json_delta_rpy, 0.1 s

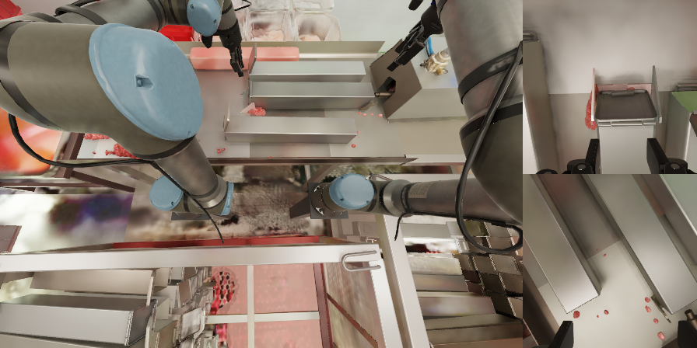R 416 -449 343, 9 15 -98, 86 -50 0, 87. L 522 76 219, 0 -17 -99, 100 -1 0, 43. Camera -112 -1 768, 30 -1 -95, -1 -100 1

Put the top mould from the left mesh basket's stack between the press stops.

{"right": {"grip": 1.00}, "left": {"position": {"x": -3.1, "y": 2.8, "z": 23.1}, "rotation": {"roll": -0.7, "pitch": 0.1, "yaw": 0.0}, "grip": 0.93}}
